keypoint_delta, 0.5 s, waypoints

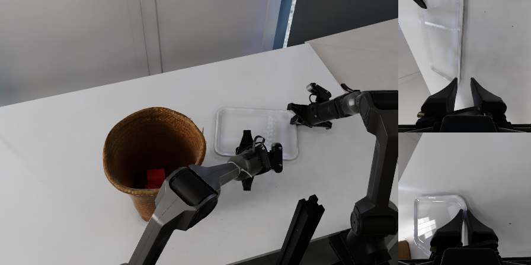R 311 1095 899, -45 80 39, 85 52 -7, 8. L 125 1048 711, -5 83 56, -2 56 -83, 30. Camera 1111, 0 79 61, 100 0 0

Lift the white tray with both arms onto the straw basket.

R506497498512507501499497503 L500500500500497504500502496
